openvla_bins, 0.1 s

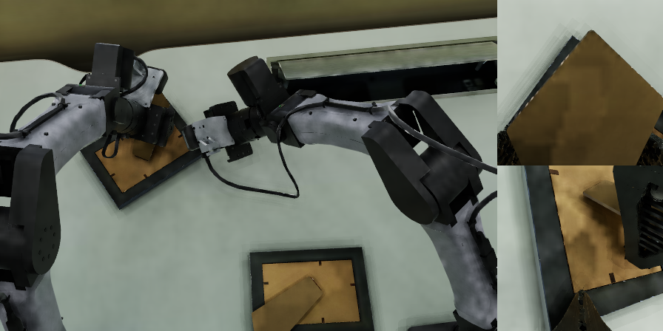R -93 -41 937, -78 24 58, -33 -94 -4, 0. L -183 -78 947, 20 2 98, 95 26 -20, 75. Camera 855, 0 -43 -90

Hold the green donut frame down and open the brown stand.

128 128 128 129 128 128 0 128 128 128 128 128 128 205
